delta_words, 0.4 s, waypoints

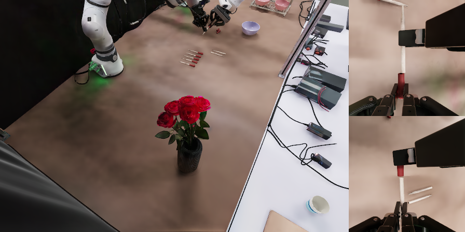R 209 745 1233, 47 84 -26, 73 -54 -43, 5. L 259 751 1298, -50 84 21, -73 -54 41, 12. Camera 869, 0 83 56, 100 0 0

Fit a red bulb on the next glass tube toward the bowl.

R down 3 near 3 tipnear 1 close 5 L left 2 near 3 tipnear 1 cw 1 tipleft 1 close 12
